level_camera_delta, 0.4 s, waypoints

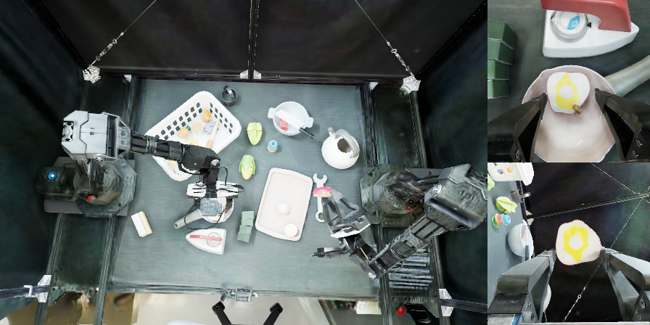R 240 853 178, -54 -12 84, 19 -98 -2, 51. L -79 1030 168, 0 85 -53, -100 0 0, 58. Camera 1056, 1 95 30, 100 -1 0

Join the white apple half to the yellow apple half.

R415506502497504500478 L503502498500500500501
